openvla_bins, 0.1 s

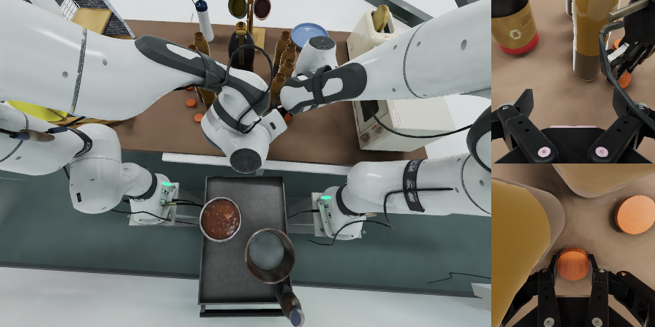R 182 -213 792, -7 30 95, 94 -31 17, 42. L 65 -180 672, 19 -52 83, 97 24 -7, 88. Camera 702, 0 -32 -95

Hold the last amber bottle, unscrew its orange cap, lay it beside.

128 128 128 128 128 128 5 128 128 128 128 128 128 255
